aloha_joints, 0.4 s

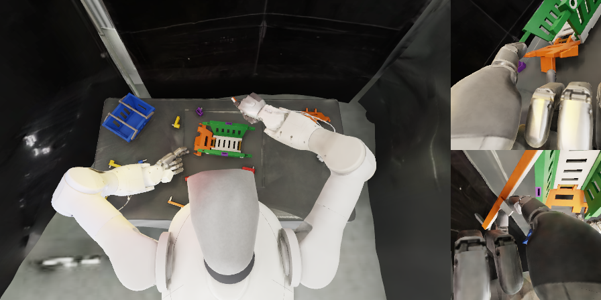R joints 114 -29 -53 83 -88 -23 -6, 574 -83 170, 36 17 -92, -80 -45 -40, 10, tips -43 -85 194, -42 -102 194, -25 -77 96, -5 -80 91, 13 -87 82. L joints 94 -48 -59 95 50 10 14, 429 169 77, 47 -88 5, 6 -3 -100, 47, tips -50 68 198, -48 125 198, -25 77 98, -4 79 93, 14 85 83. Camera 47 2 1210, 32 -1 -95, -3 -100 0
[1.644, -0.845, -1.022, 1.653, 0.874, 0.170, 0.242, 0.50, -0.050, 0.068, 0.198, -0.048, 0.125, 0.198, -0.025, 0.077, 0.098, -0.004, 0.079, 0.093, 0.014, 0.085, 0.083, 1.991, -0.513, -0.918, 1.456, -1.536, -0.405, -0.110, 0.10, -0.043, -0.085, 0.194, -0.042, -0.102, 0.194, -0.025, -0.077, 0.096, -0.005, -0.080, 0.091, 0.013, -0.087, 0.082]

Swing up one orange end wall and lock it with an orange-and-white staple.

[1.571, -0.775, -0.949, 1.604, 0.918, 0.151, 0.261, 0.53, -0.050, 0.068, 0.198, -0.048, 0.125, 0.198, -0.025, 0.077, 0.098, -0.004, 0.079, 0.093, 0.014, 0.085, 0.083, 1.906, -0.530, -0.742, 1.598, -1.215, -0.399, -0.318, 0.00, -0.043, -0.084, 0.194, -0.042, -0.102, 0.194, -0.025, -0.077, 0.096, -0.005, -0.080, 0.091, 0.013, -0.087, 0.082]
